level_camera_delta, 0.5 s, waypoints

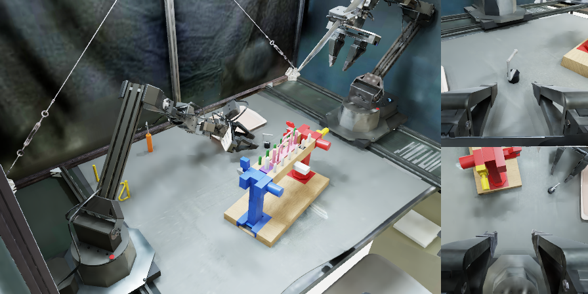R 336 452 989, -33 90 -27, -62 1 79, 36. L 109 726 997, 92 37 12, 12 2 -99, 44. Camera 755, 0 60 80, 100 0 0

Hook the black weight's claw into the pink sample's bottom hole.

R500499500500500500499 L541519508499499499501
